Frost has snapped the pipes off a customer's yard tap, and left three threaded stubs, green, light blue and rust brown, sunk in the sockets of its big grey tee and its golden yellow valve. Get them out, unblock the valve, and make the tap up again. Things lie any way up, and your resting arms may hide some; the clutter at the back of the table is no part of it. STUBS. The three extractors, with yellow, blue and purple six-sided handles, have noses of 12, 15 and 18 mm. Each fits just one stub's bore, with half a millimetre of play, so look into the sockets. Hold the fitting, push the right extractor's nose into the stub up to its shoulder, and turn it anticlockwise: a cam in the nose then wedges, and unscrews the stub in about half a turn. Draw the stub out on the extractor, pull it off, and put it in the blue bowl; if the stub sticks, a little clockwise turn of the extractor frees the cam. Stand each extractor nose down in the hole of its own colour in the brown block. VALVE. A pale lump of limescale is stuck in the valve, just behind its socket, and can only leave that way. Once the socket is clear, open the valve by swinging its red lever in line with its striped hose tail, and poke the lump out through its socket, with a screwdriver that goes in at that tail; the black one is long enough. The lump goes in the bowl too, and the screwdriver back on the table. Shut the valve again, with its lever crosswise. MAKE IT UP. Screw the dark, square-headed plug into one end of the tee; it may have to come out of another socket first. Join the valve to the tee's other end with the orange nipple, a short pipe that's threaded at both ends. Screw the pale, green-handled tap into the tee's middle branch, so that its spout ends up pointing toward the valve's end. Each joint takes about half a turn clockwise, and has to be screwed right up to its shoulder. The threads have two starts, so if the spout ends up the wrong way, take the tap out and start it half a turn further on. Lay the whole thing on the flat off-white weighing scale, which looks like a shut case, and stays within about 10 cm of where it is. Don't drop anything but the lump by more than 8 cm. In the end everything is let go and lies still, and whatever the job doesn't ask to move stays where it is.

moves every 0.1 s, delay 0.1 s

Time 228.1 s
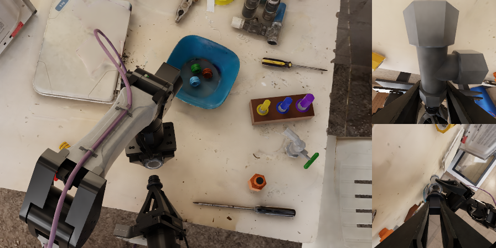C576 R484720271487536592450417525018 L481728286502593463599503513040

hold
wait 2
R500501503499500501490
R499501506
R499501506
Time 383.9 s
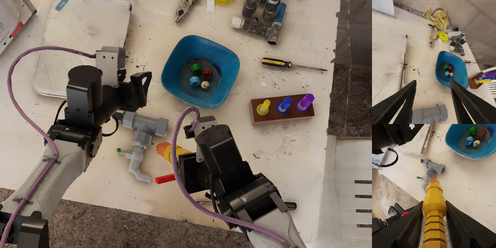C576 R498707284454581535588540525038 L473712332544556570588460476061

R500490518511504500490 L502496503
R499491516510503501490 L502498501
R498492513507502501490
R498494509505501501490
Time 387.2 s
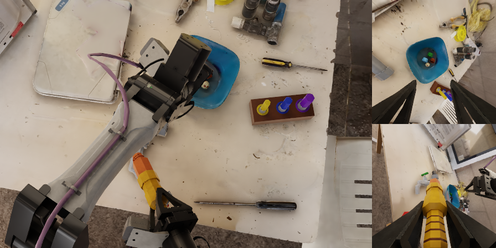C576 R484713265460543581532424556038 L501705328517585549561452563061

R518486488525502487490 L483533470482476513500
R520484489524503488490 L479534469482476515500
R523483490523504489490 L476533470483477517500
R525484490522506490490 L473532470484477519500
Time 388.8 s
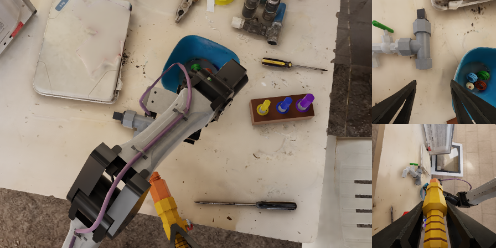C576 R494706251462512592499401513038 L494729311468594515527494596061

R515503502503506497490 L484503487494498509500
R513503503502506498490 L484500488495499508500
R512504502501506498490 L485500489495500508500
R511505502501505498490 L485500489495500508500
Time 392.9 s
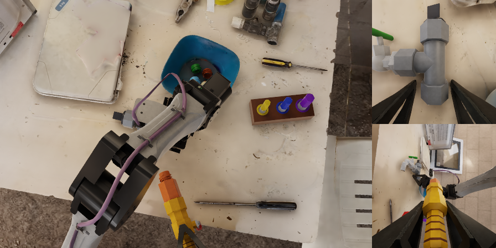C576 R498706251467511594496401510038 L484742308460591509524501597061

hold
L501499501501499499460
L500499501501499499460
L500499501501500500460
L500499500500499500461
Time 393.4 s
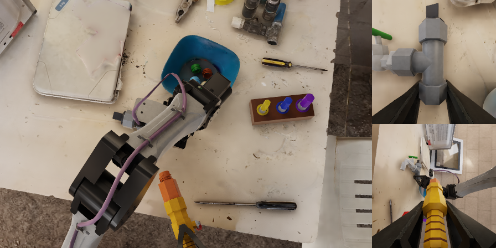C576 R498706251467511594496401510038 L485742308460591510525501597040

L500499500500499500461
L500499499500500500461
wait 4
L500488500
L500478500
L499466500499501500490
L498454500499503500490
L494451499497508500490
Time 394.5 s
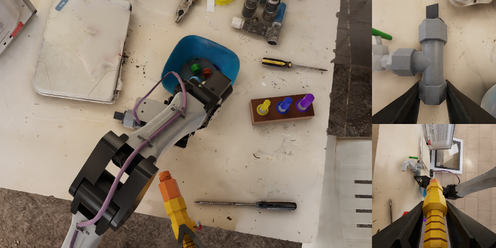C576 R498706251467511594496401510038 L486740309461592509524501597040

L489451498494513500490
L486454498492519499490
L485458499490524499490
L485461499490528498490
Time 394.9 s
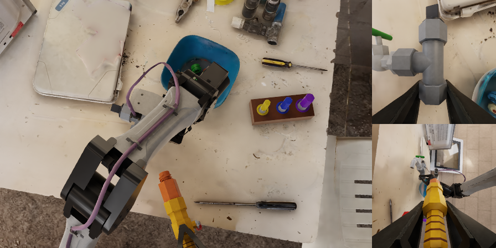C576 R498706251467511594496401510038 L484733309463593508534506594040

L486463497489530498490
R500500501 L486465496490531498490
R499500502 L485467495490531498490
R493500514498497499490 L484468494490531498490
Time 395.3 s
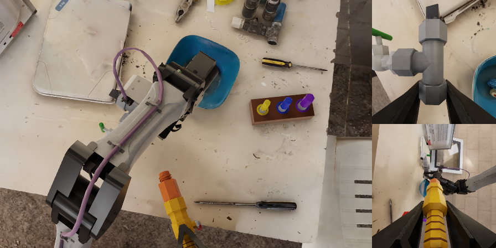C576 R498706251467511594496401510038 L480728310468595507557513581040

R487500525495494497490 L485468495491531498490
R485498536494491496490 L487470495493528498490
R482498535493487496490 L489472496496525498490
R482500529493484495490 L492474496497521498490
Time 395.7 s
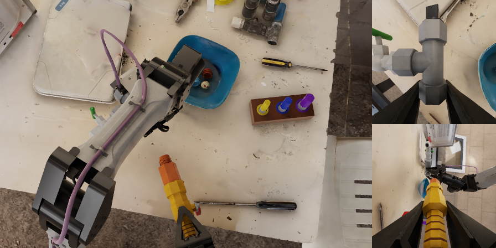C576 R497705261468515594496401514038 L477724310472596505576519562040

R482502517494485496490 L493477497499515499490
R482502511495485497490 L495478499501511499490
R485500511496488499490 L496479500502509499490
R487497512497490500490 L496479500503507499490
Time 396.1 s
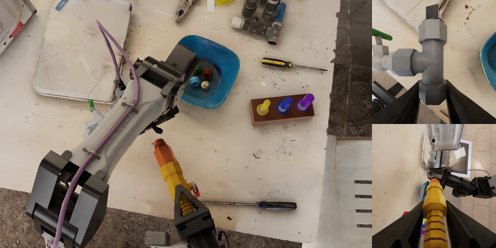C576 R496706269461522589491403520038 L475722309474596503584521550040

R490496512498492501490 L496479500503506499490
R490496509498493501490 L496479500504504499490
R490497508499493501490 L496479501504504499490
R491496506499494501490 L496479501504503499490
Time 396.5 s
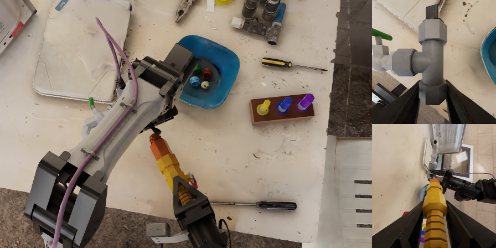C576 R495706273457525587489403523038 L475722308474597503587522545040

R490496507500495501490 L497480502505502499490
R490495507500496502490 L497482501505501499490
R489495507501497502490 L498486502504501499490
R491494505501498503490 L498489502503501500490
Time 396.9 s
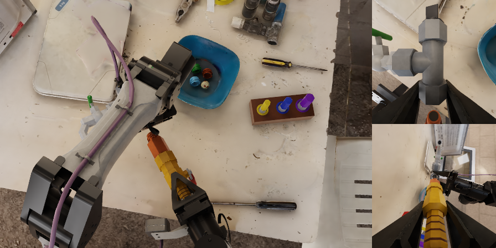C576 R494707275455528585488404525038 L475719308475597504588520544040

R493492504502498503490 L498490502503500500490
R494489503503498504490 L499493502
R494489503503498504490 L499495503
R494489503503499504490 L499497503
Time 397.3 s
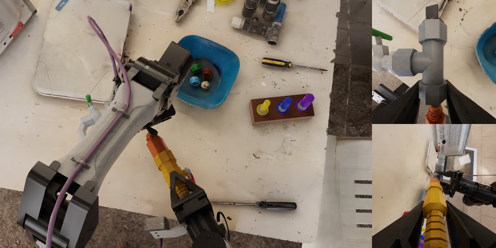C576 R494708275454529584486404526038 L474717308476597506588519544040

R494489503503499504490 L499498503
R494489503503499504490 L499498503
R496490503502499503490 L499498503
R497493502 L500498503
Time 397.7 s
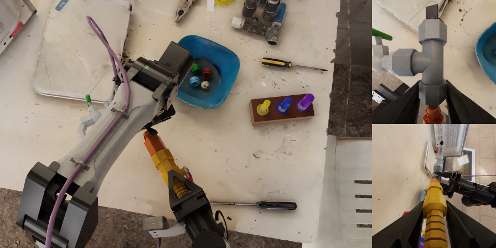C576 R492706276453527584488404524038 L474717308476597506588519544040

R499497501 L500499502
L501499502
L501499502
L501499502
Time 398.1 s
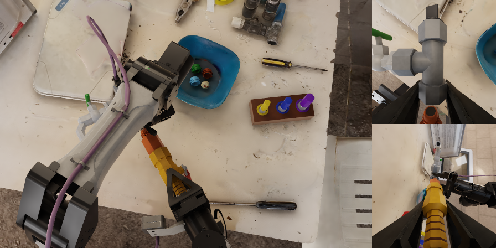C576 R492705276452525584490403523038 L474717308475597507588519544040

hold
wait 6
R500502502
R499502505
R498502507500501500490
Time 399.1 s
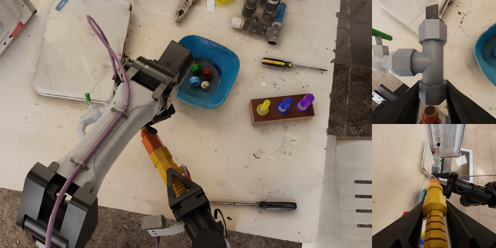C576 R492705277452525584490403523038 L474716309476597507588519544040

R496502509
R496502507
R497500507
R497498506
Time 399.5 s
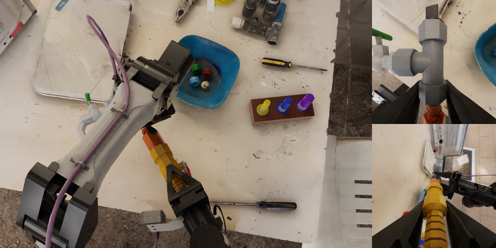C576 R492706279454527584488404525038 L474716309476597507588519544040

R496497505502500503490
R496496503502500503490
R497497502
R497497501
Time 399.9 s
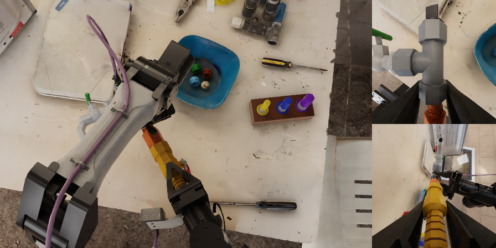C576 R492706280454526585489404524038 L474716309476597507588519544040

R497497501
R498499501
hold
hold
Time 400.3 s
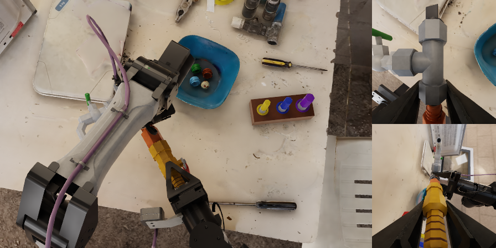C576 R491706280453525585490403523038 L474716309476597507588519544040

hold
hold
hold
hold
